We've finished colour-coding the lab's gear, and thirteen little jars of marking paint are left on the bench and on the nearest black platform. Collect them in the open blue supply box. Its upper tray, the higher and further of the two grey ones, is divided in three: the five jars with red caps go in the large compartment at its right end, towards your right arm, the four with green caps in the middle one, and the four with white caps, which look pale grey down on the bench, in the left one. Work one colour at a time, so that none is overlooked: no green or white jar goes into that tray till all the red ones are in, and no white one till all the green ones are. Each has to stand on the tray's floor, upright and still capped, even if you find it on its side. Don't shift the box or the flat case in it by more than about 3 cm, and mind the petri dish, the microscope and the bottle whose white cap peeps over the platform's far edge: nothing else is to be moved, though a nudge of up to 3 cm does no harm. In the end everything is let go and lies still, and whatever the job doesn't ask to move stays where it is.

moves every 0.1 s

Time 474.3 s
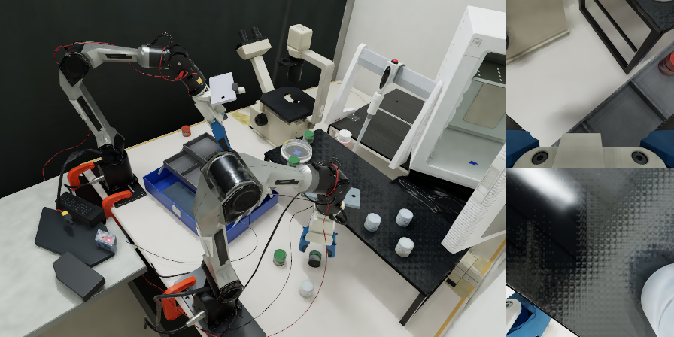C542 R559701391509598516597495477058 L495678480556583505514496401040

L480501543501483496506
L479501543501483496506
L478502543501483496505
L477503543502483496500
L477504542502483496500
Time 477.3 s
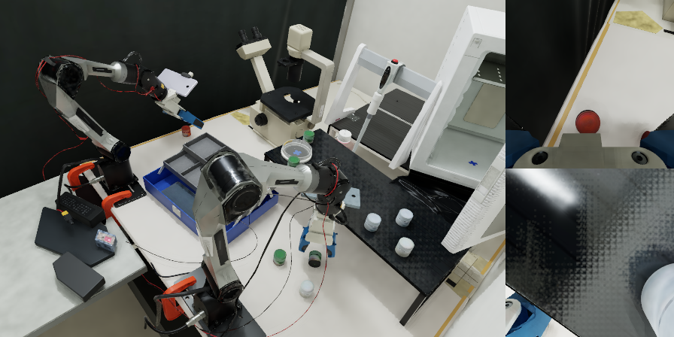C542 R559701391509598516597495477058 L453699530539577550583495444060

L497504503
L497503503
L497502503
L498502503
L497503503
L498502503
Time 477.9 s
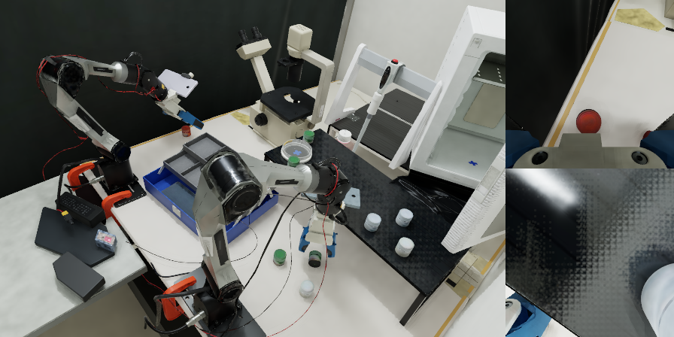C542 R559701391509598516597495477058 L453699530538578550583495445060

L499501502
hold
hold
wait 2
L499514496496501503500
L498527493492501505500
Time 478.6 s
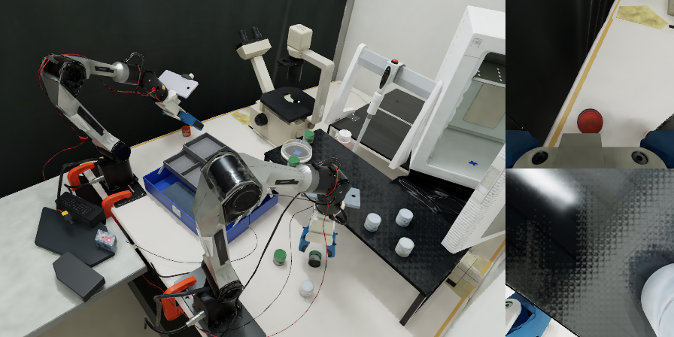C542 R559701391509598516597495477058 L453702530537579548583495445060

L498529492492501506500
L498523493493501505500
L499512496496501503460
L500505498498501501460
L500500499500501500460
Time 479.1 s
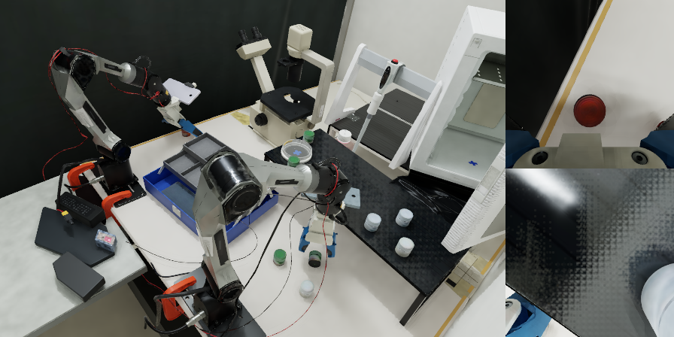C542 R559701391509598516597495477058 L452710528533585542583495445030

L501499500500501500470
L501499499500501500470
L501499499500500500470
L501491502502500498490
L502483504504500497490
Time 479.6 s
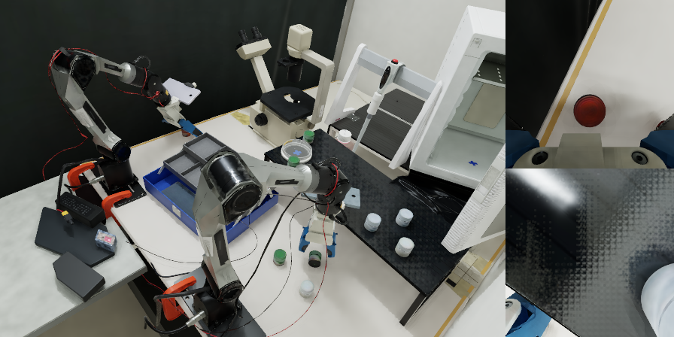C542 R559701391509598516597495477058 L452709529533584543583495445030

L516470498506504496490
L529460490506509495490
L536461484505512495490
L536465481504513496490
L534471479503513497490
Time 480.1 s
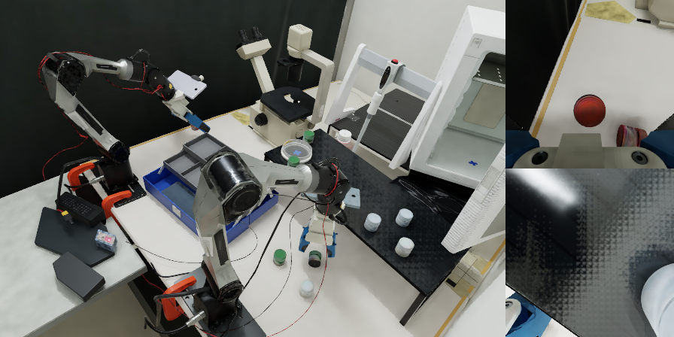C542 R559701391509598516597495477058 L461699525542580543576495435030

L533474476503512497490
L534474475503512496490
L533474475502512496490
L531474475502512497490
L530474474503513497490
